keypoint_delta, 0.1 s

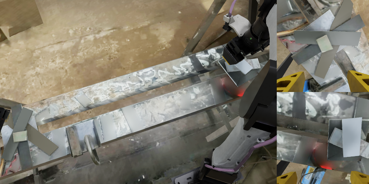R 314 665 403, -6 99 8, 85 1 53, 63. L -379 654 157, -10 99 10, 21 -8 98, 52. Camera 804, 0 92 38, 100 0 0

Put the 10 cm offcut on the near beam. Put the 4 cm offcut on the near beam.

R526523523514501486502501488 L492529512496505480528498486
